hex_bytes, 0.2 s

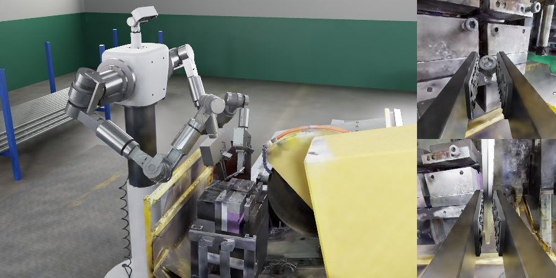R 57 729 1566, 21 98 3, -45 12 -89, 8. L 141 786 1756, -8 85 -52, -28 -52 -80, 14. Camera 868, 0 34 94, 100 0 0

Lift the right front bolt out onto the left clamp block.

7CE78A8A07FF6DDB60FFF81A7A07E47F87D6486FFF
